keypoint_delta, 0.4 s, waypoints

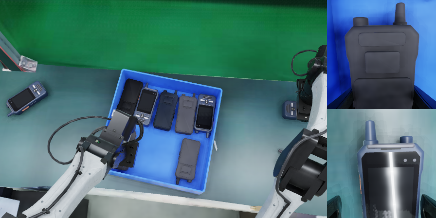R 424 918 314, 22 98 -3, -13 0 -99, 79. L -117 908 180, 5 97 22, 98 0 -22, 54. Camera 949, 0 95 32, 100 0 0

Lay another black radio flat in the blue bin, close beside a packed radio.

R500508496494503499495498490 L501508501482502496514501489
